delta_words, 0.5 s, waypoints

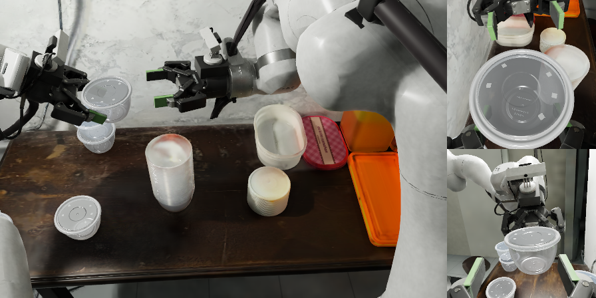R -154 517 636, -95 -9 -30, -31 4 95, 91. L -257 558 627, 78 60 18, 20 4 -98, 79. Camera 829, 0 74 67, 100 -1 0

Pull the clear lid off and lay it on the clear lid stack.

R left 1 down 1 away 5 tipaway 1 ccw 1 tipleft 3 L right 28 up 5 near 8 tipnear 2 ccw 5 close 34
